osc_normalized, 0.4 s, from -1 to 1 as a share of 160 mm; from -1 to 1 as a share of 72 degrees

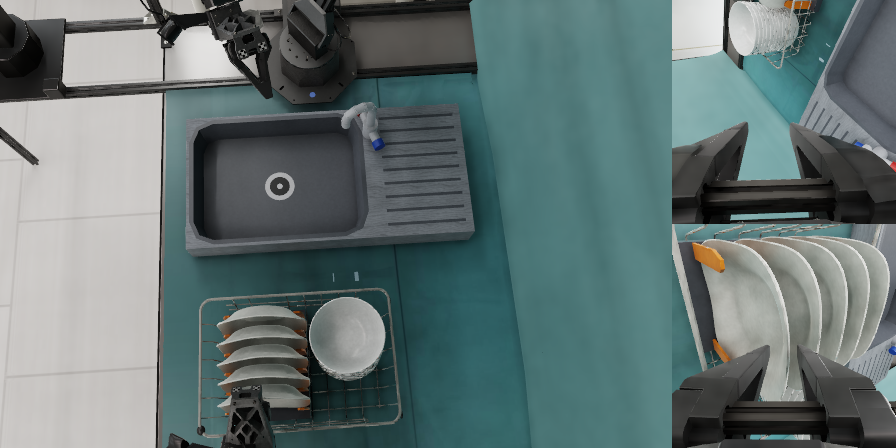R -114 -260 186, 1 59 -81, -3 81 59, 20. L -71 208 377, 27 -76 -59, -21 56 -80, 33. Camera 14 -285 1275, 2 29 -96, 100 -6 0

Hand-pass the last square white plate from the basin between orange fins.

[0.154, -0.349, 0.412, -0.137, -0.087, 0.003, 0.36, 0.000, 0.000, 0.000, 0.000, 0.000, 0.000, -0.11]
